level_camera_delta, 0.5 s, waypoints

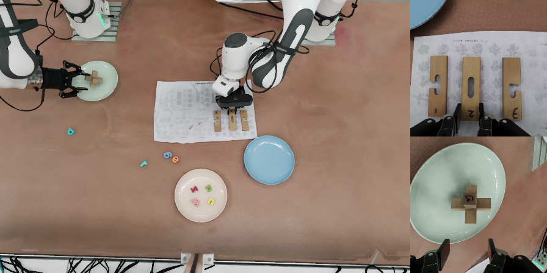R -478 943 545, 58 74 34, 29 -58 76, 57. L 113 1021 450, 4 96 -27, -100 3 -5, 28. Camera 1043, 0 95 31, 100 0 0

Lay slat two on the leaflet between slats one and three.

R503508504502502498500 L500500500500500500512
